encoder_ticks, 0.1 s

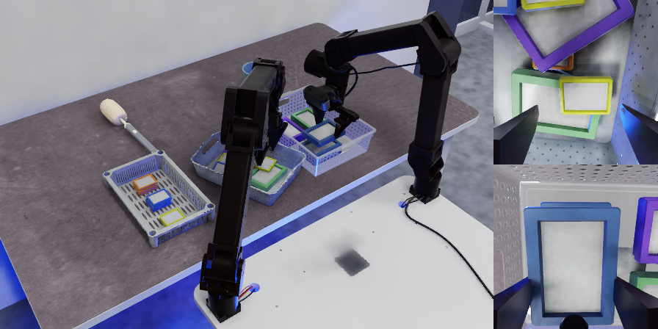R joints 15 94 67 -62 -7 -77, 274 -213 78, -3 12 -99, 100 3 -3, 66. L joints -48 135 121 -79 0 -76, 300 -24 61, -3 3 -100, 47 -88 -4, 73. Camera -592 658 955, 63 -44 -64, -57 -82 0
2222,3114,2813,1343,1972,1178,66,1507,3583,3420,1153,2049,1188,73

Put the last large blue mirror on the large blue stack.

2227,3140,2769,1421,1968,1192,60,1508,3579,3360,1227,2051,1183,74
